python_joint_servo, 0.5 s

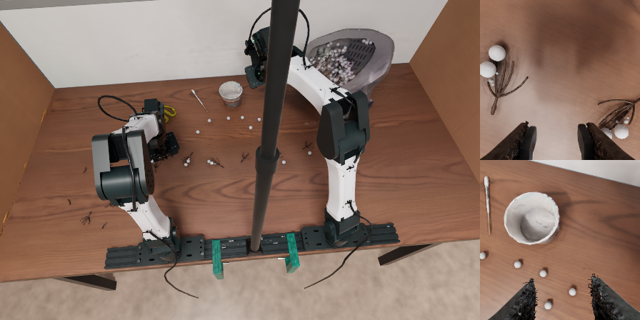R joints 22 115 107 -42 2 2, 505 -55 218, 60 20 -77, 32 -95 0, 33. L joints 2 97 58 -41 -2 -18, 325 273 62, 18 5 -98, 35 -94 1, 27. Camera -199 43 879, 51 -3 -86, -8 -100 -2
right.servo_j([0.387, 2.013, 1.865, -0.726, 0.027, 0.034])
right.gripper.move(0.033)
left.servo_j([0.027, 1.694, 1.017, -0.708, -0.033, -0.313])
left.gripper.move(0.027)

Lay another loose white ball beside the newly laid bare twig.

right.servo_j([0.520, 2.124, 1.868, -0.688, 0.028, 0.040])
right.gripper.move(0.032)
left.servo_j([0.264, 1.793, 1.177, -0.764, -0.067, -0.422])
